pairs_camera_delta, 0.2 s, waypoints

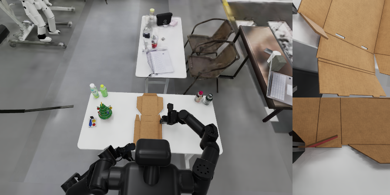R 130 217 1450, -39 34 86, 92 24 32, 3. L -92 450 1349, 60 27 75, 28 81 -52, 107. Camera 1376, 1 -55 -84

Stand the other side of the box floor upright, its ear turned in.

R: rotation rx=-0.1 ry=+0.0 rz=+0.1 grip=-3 | L: position x=+8 y=-12 z=+8 rotation rx=+0.5 ry=-0.3 rz=-2.1
